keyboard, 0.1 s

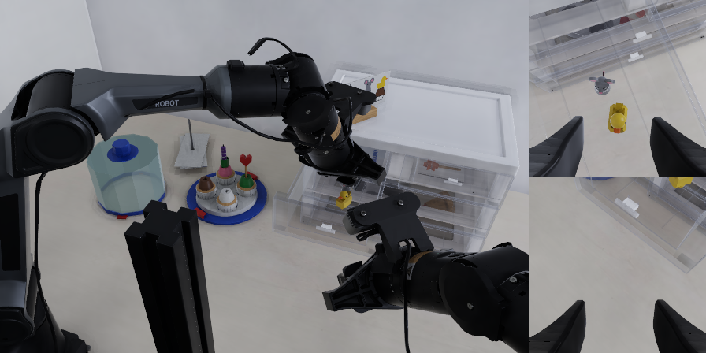R 125 452 366, -25 73 64, 93 0 37, 46. L 118 425 540, 36 85 38, 74 -1 -67, 44. Camera 657, 0 62 78, 100 0 0

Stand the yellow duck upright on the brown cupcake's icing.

L> r1
